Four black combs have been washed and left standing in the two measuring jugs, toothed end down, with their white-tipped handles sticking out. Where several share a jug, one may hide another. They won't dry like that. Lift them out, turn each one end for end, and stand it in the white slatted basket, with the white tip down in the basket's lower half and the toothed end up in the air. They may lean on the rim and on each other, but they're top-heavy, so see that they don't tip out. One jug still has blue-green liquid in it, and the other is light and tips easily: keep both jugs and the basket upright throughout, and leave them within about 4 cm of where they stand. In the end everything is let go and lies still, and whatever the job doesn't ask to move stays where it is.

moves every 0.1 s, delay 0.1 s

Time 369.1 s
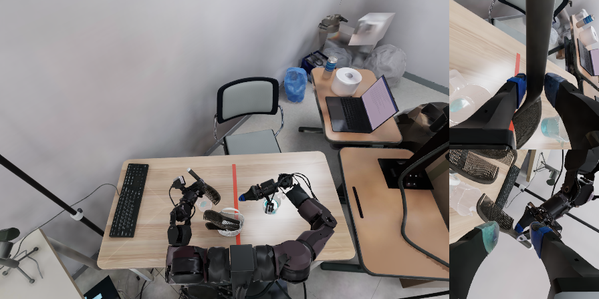C555 R510751360410538479476416451031e583725324 L472754386535537586570429502018e453755291

R501498505506495501500 L548486473494528481490
R500498503 L540489478493524485490e515504512
Re503491503 L527491487495516490490e520505513
Re504490503 L517490494498509492490
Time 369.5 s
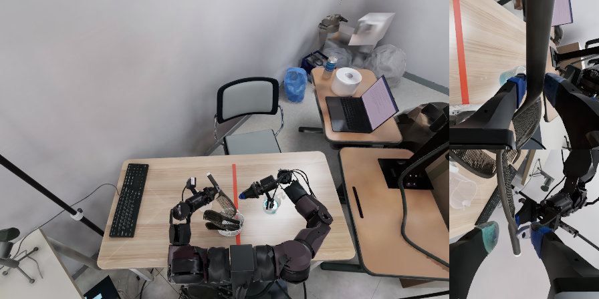C555 R510750362411538475482420443031e581725327 L492751375573531561548413487018e455755292

L506493499500503496490
L501495501
L500496501
L500496502
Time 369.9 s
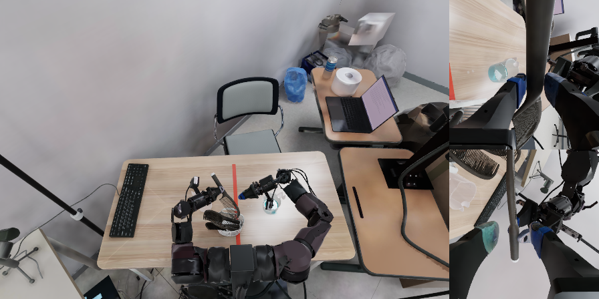C555 R510750362411539475482420443031e581723328 L495750374577528557543411486018e458756294

L500496501
L500496501
L500495501
L500495501
L500496501
L500496502
L500496502
L500495501
L500496501
L500496501
L500496501
L500496501
L500496501
L499496501
L499497501
hold
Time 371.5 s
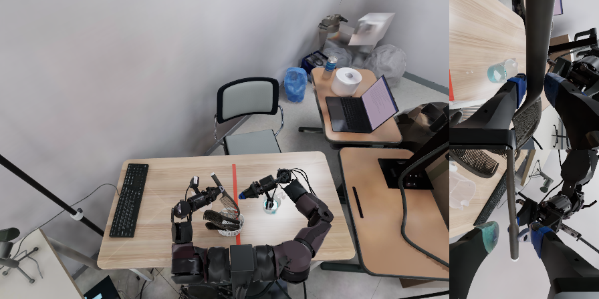C555 R510750362411538475482420443031e581722328 L495750374577528558543411486018e458756294

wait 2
R496502500
R491504501499501500500
R482508501
R475512501 Le510502503
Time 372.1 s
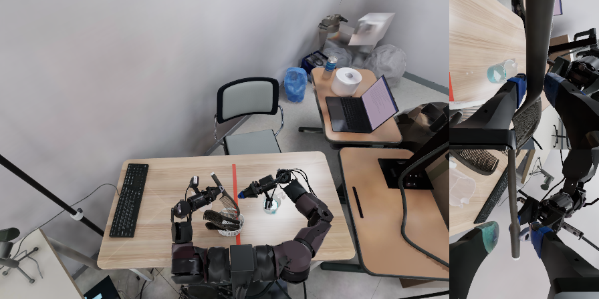C555 R508750363410538477481420443031e580723329 L495749374577527558542411486018e458756294

R476511498498499500494 Le511502503
R480511497498500499494
R487509497499500499492
R492506496499499499495
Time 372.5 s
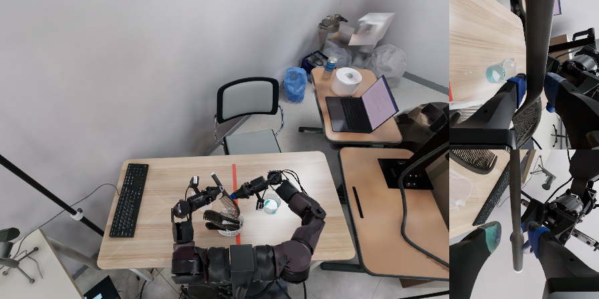C555 R500753363410537477481420443026e576725331 L495749374577527557542410486018e461756295

R496504497499499499476
R497503498499500499478
R498503498499500499491
R498503498499500499491
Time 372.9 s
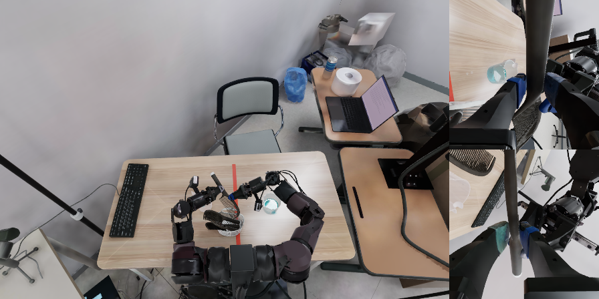C555 R499754362410537476482420443010e575725331 L495749374577527558542411486018e461756295

R499503499500500499491 L501500500500500500525
R499503499 L500500500500500500525
R499503498 L498499498500500500519
R498502498 L495499496
R498501497496502498491 L488496491
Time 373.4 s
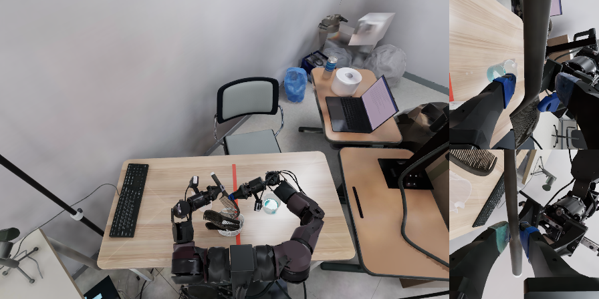C555 R499754363410538477481420443010e575725331 L495749374577527558542410485041e460756294

R498501496493505497491 L481496487
R496500490486511494491 L474494493498499503519
R495499487479518491491 L470493500496498505519
R494498482474523490491 L471491510496497506533
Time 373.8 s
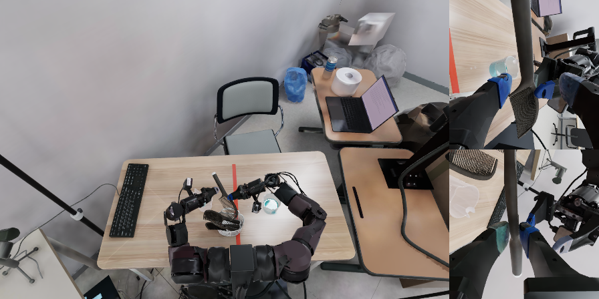C555 R498755362411542484467414460010e578725329 L487746371577529557543411487053e456756294

R493497479470526490491 L474492518497497506524
R494497477468528492491 L482495517497497505524
R493496478469529493491e506513483 L488497514497498504513
R493497477469530494491 L495500506498500502507
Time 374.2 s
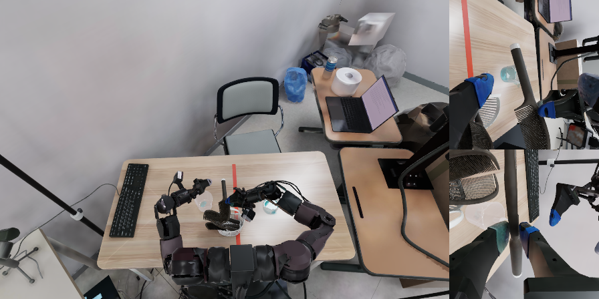C555 R496754356414552501449416517010e584725324 L478742376572536559549413492089e450752300

R492495477469531496491 L497502502
R493497477470531497491 L499503500
R494499478471531497491 L499503500
R488503485470530500491e490506507 L499503500
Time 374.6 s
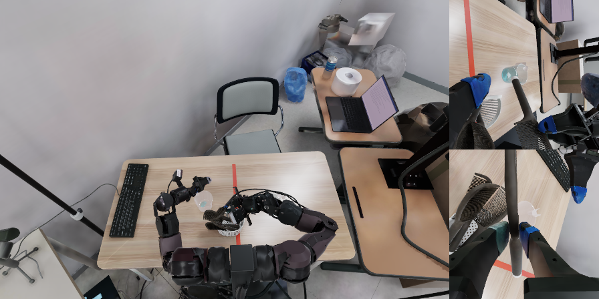C555 R495754351424562517467440573010e584728321 L478742377572537559550414493093e449752302

R481507491470526503491e484508513 L499502500
R480515503474519503491 L500502499
R478519510477514505491 L500502499
R483517512483509503491 L499502500
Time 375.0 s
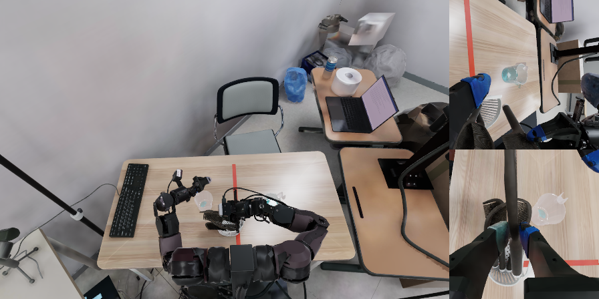C555 R488757349428567516498475597010e579731324 L478742377572537559550414493093e449752302

R488513508489504502491 L499503500
R493506504495501502491 L500502499
R496502500 L500502499
R496499497 L500502500
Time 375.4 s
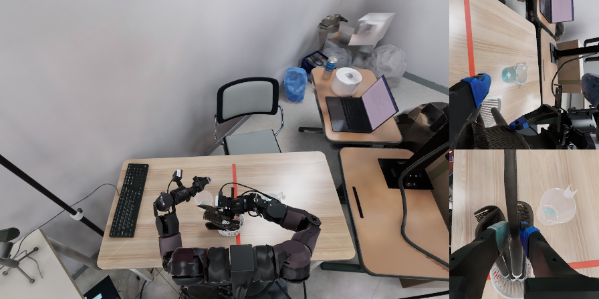C555 R485762353428568513506488599010e574734326 L478742377572537559550414493093e449752302

R496498497 L499503500
R497498497 L499502499
R497499498 L500502499
R498499498 L499502500
R497499498 L499503500
R497498498 L499502499
R497498498 L499502499
R497499497 L499502500
R497499497 L499502500
R497498498 L499502499
R497498498 L499502500
R497498498 L500502500
R497499497 L500502499
R497499497 L499502500
R498499498 L499502500
R498499498 L499502499
R498499498 L499502499
R498499498 L499502500
R498499498 L499502500
R498499499 L500502499
L499502499
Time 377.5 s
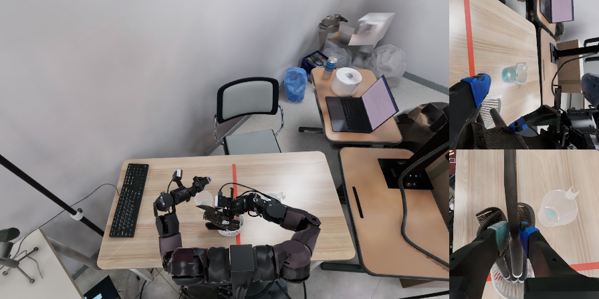C555 R484762353427568512505489599010e573734326 L478742377572537559550414493093e449752302

L499502500
L499503500
L499502499
R502505499 L499502499
R505510499 L499502500
R511524499500500498491 L499502500
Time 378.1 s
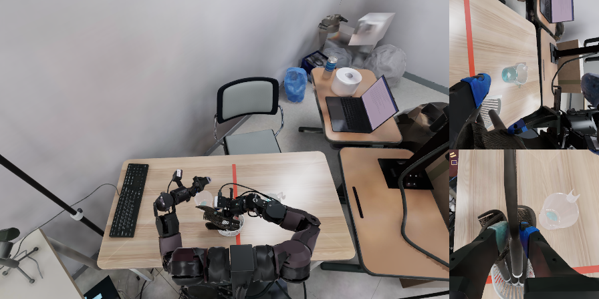C555 R484762352426566511504489599010e573735325 L478742377572537559550414493093e449752302

R516535501 L500502499
R519542500498501497491 L500502499
R520542500498502498491 L499502500
R517535501 L499503500
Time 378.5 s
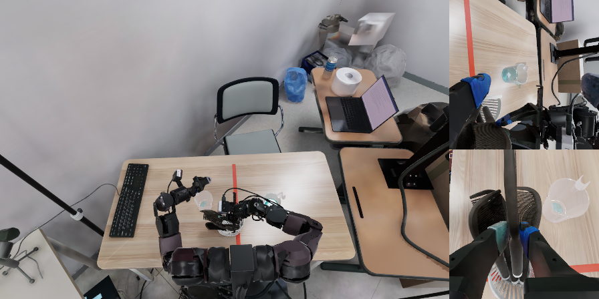C555 R488774352426567511503488599010e576737321 L478742377572537559550414493093e449752302

R515530500 L499502500
R510518501 L500502499
R508513500 L500502499
R504507499499500499523 L499502500
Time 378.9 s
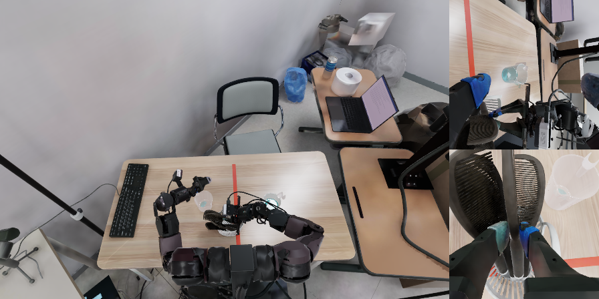C555 R492782353427567511505488599010e577738319 L478742377572537559550414493093e449752302

R503506499499500499523 L499503500
R503505499500500498517 L499502500
R503503500 L499502500
R502502500 L499502499
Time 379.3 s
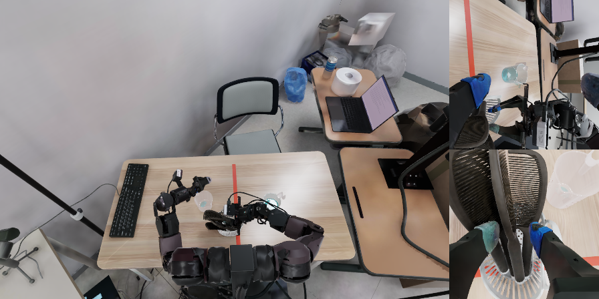C555 R492784353427567511504489599031e577738318 L478742377572537559550414493093e449752302

R502502500 L500502499
R502502500 L499502500
R502502500 L499503500
R502502500 L499502500
R502502500 L499502499
R502502500 L499502499
R502501500 L500502500
R502501500 L499502500
R502501501 L499502499
R502501501 L500502499
R502501501 L499502500
L499503500
L499502499
L499502499
L499502500
L499503500
L499502499
L499502499
L499502500
L499502500
L499502499
L499502499
R500496499 L499502500
R500492499 L499503500
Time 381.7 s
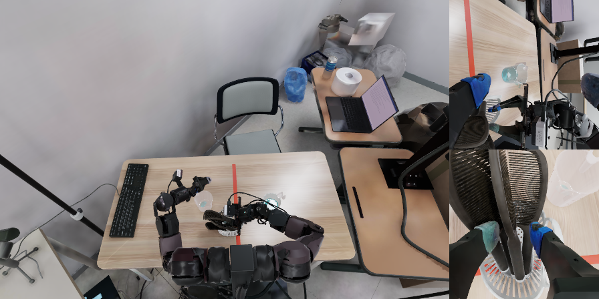C555 R493784353428569511504489599031e577738318 L478742377572537559550414493093e449752302

R499479498 L499502500
R499469497 L500502499
R499456501501499502521 L500502499
R500450503501497501521 L499502500
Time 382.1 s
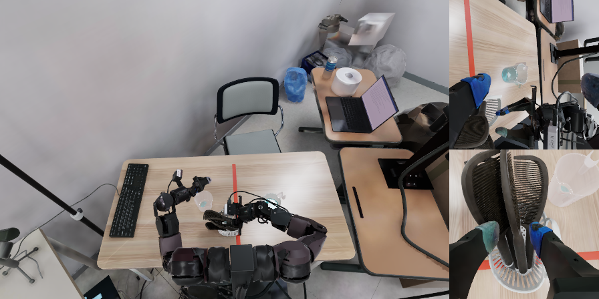C555 R494777351429570509504491599036e579736319 L478742377572537559550414493093e449752302

R501451507502496500538 L499503500
R500456509503495499528 L499502499
R500469508502496499530 L500502500
R499478507502496499517 L499502500
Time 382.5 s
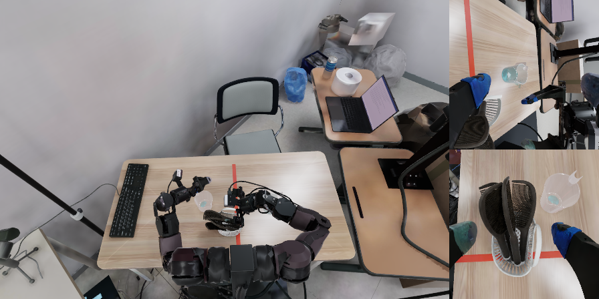C555 R495760353430571507500490600081e581730324 L478742377572537559550414493093e449752302

R499490503501497500508 L499502499
R498495501 L499502499
R498499500 L500502500
L499502500
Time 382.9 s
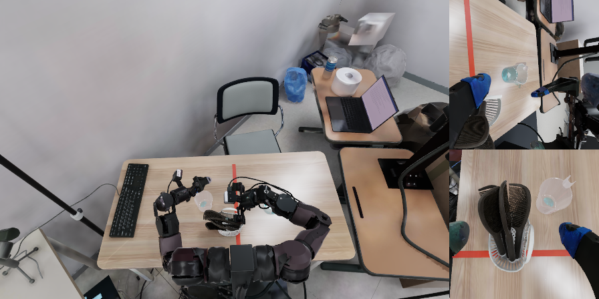C555 R495757355430571506497488599093e580727326 L478742377572537559550414493093e449752302

L499502500
L499502499
R498499500 L500502499
L500502500
L499502500
L499502500
L500502499
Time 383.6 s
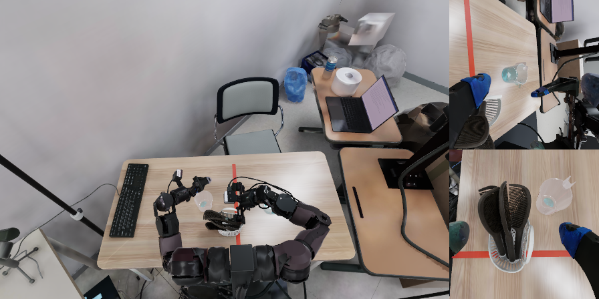C555 R495757355430571506497489599093e580727326 L478742377572537559550414493093e449752302

L499502499
L499502500
L499503500
L499502499
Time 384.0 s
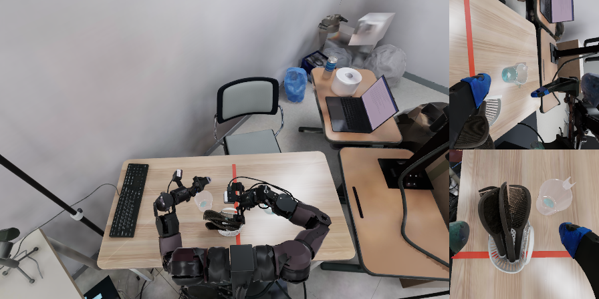C555 R495757355430571506497489599093e580727326 L478742377572537559550414493093e449752302

L500502499
L499502500
L499503500
L499502499
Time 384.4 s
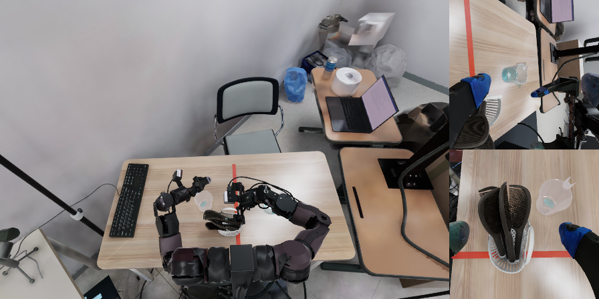C555 R495756355430571506497489599093e580727326 L478742377572537559550414493093e449752302

L499502500
L500502500
L499502499
L499502499
L499502500
L499502500
L500502499
L500502499
L499502500
L499503500
L499502500
L499502500
L499502500
L500502499
L500502499
L499502500
done
